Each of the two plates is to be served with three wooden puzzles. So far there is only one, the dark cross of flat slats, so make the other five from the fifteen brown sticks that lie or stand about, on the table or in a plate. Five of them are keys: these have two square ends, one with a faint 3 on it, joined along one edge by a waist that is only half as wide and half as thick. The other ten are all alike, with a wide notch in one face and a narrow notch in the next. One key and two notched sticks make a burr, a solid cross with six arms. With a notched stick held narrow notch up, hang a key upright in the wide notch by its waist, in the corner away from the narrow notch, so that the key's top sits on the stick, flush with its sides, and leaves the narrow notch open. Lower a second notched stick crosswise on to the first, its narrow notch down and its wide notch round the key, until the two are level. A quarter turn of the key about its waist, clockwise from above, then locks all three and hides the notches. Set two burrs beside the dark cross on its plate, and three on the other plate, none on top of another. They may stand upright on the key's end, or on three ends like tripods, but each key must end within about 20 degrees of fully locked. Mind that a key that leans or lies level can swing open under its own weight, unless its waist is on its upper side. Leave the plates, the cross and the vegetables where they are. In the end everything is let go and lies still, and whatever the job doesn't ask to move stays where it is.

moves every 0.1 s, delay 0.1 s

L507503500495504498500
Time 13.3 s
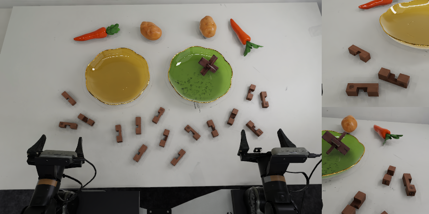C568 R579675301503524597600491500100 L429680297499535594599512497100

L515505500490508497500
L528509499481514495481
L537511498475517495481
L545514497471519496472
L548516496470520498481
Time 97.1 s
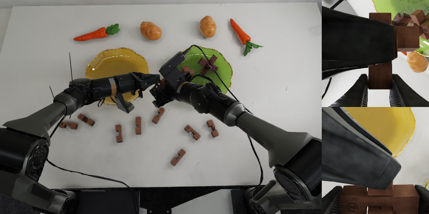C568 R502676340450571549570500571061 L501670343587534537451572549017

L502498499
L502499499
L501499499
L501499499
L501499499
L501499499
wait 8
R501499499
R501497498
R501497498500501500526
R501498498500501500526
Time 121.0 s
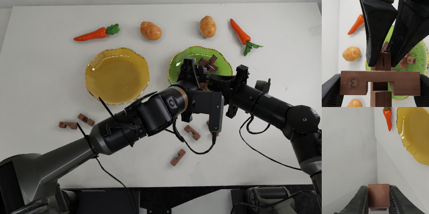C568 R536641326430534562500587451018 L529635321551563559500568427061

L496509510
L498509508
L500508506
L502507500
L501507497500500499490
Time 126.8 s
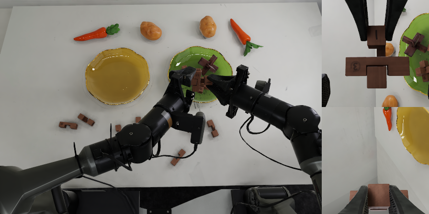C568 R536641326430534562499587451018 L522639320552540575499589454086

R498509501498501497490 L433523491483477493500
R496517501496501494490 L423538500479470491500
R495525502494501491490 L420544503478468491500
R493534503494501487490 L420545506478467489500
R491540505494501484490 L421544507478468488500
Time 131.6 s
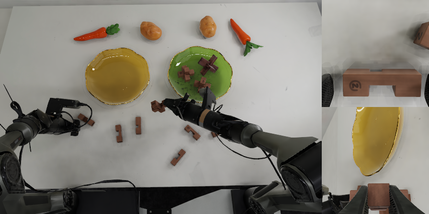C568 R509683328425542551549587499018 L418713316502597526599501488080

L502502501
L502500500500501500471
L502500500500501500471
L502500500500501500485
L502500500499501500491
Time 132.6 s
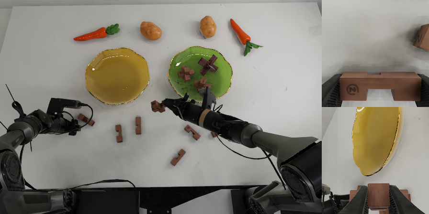C568 R509683328425542551549587499018 L419714316502597526599501487061

L505472502501501500490
L526455504505510499490
L545445506509519499490
L563446506512526498490
L571450505514528498490
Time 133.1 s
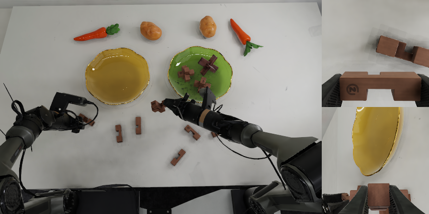C568 R509683328425542551549587499018 L429701317507595530596502472061

L575452505515529497490
L576452505515529495490
L577451505515529495490
L578451505515530494490
L578450503515530494490
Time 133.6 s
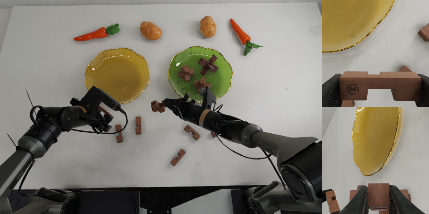C568 R509683328425542551549587499018 L463682320529587541573508432061

L578450502515531494490
L578459502514530494490
L578467502513530494490
L558493508509520495490
L539514514506511496490
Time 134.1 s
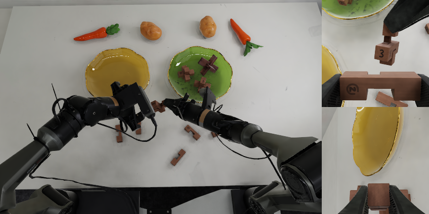C568 R509683328425542551549587499018 L492670320550578538541517410061

L519514513504503497490
L508505509503500497490
L503498505502499498490
L501496504
L500497503
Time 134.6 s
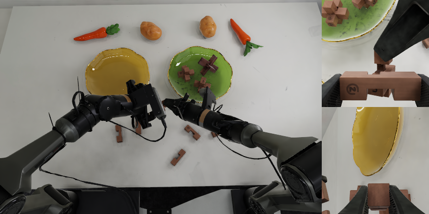C568 R509683328425542551549587499018 L499674323554576537535519408061

L500496503
L500496503
L500497502
L500497501
L500498501
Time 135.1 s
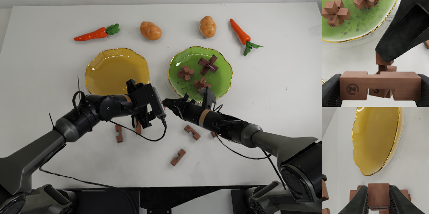C568 R509683328425542551549587499018 L499674324554575537536520409061

hold
L500498501
hold
L501504502500501500490
L501509503500503501490
L503512503500503501490
L503514502
L504514501
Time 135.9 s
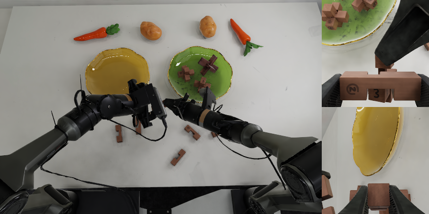C568 R509683328425542551549587499018 L500675324556575537534520408061

L503514500
L502512499
L501510498
L501508497
L500507497
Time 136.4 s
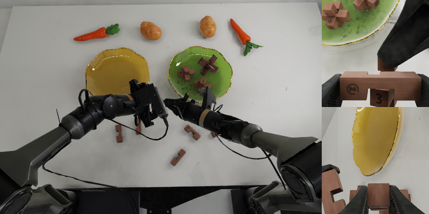C568 R509683328425542551549587499018 L501677326556574537535520408061

L500507497
L500507497
L500506497
L500503498
hold
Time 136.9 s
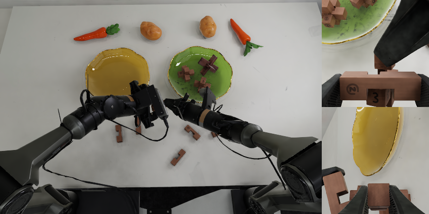C568 R509683328425542551549587499018 L501679325555575536534519408061

hold
hold
L499499504499502499490
L498498508497503498490
L497497509495504498490
L497495509494504498490
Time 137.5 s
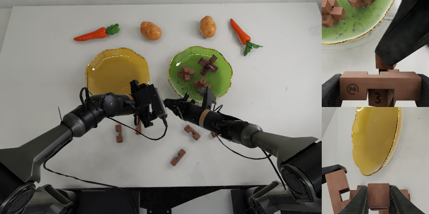C568 R509683327425542551549587499018 L501679326556575534532518407061

L498495507495504498490
L498495508496503498490
L498497507493504498490
L497498506490504497490
L496501505489504498490
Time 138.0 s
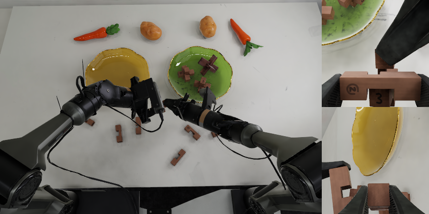C568 R509683327425542551549587499018 L501680326560577521526506404061

L495505503489504499490
L496507502490503501490
L498509502492502502490
L500510499492502503490
L502511496491501504490
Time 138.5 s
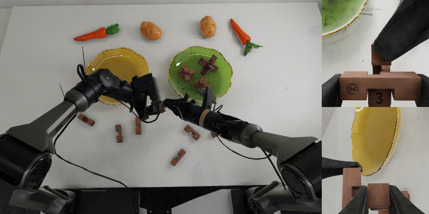C568 R509683327425543551549587499017 L501683326561579506521491403061

L501508496492501505490
L501506498495501504490
R499498500 L502501500497501503490
L503499502499501502490
R499498500 L508496504500501499490
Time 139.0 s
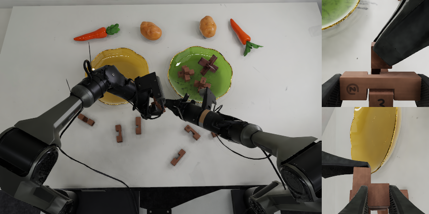C568 R509684327425543551549587499017 L502685325558581501521486403061

R499498500 L512493506502500496490
L507490504503497492490
L503486502504494489490
L501490498503492488490
L498495495502493489490
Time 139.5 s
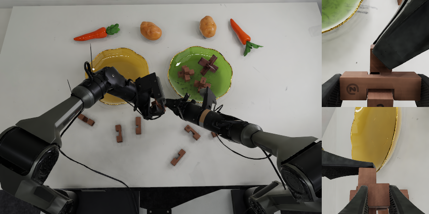C568 R509683328425543551549587499018 L503685325562578503523485404061

L501494496502496490490
L503493499502498492490
L506494504502500494490
R502500501 L508495508502500496490
L506500504500500497490
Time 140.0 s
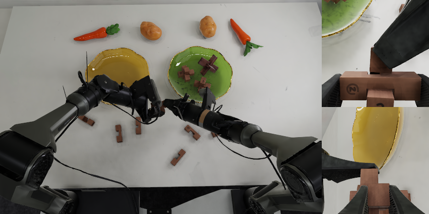C568 R509683327425542551549587499018 L503686325569572508527486405061

L502505501499500499490
L502505501500501501490
L502505501500502503490
L501505501501502502490
L500504502501503501490
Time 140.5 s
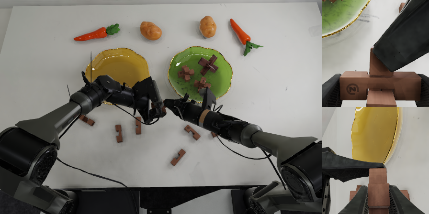C568 R509683327425543551549587499018 L504688325569572507525485404061

L500503502
L500502501
hold
L499501501
L499501501
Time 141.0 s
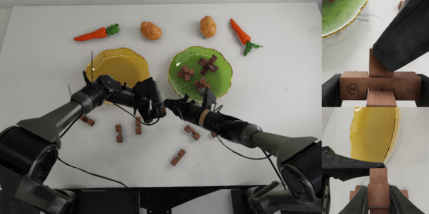C568 R509684327425543551549587498018 L505689325568573506523486404061

L499501501
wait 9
L499498501
L499495502500499501490
L499496502500499501527
L499497502500499500527
R500502501 L500497502500499500517
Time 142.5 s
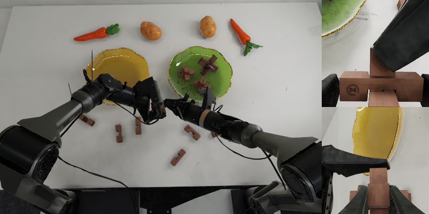C568 R509682327424541551548588500018 L504689325568574505522486403077

R502507501 L500495502
R503507501 L501495502
R503506501 L501495502
R502506501 L501495501
R502505501 L497492500
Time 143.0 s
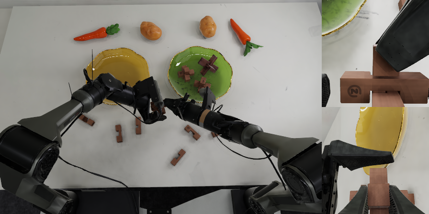C568 R509682327424541551547588500018 L504689325567574505522486404086

R501503501 L493489500
R500503500 L486482499
R500502500 L482477497
R500502500 L476471496500498499483
L473466495499496500483
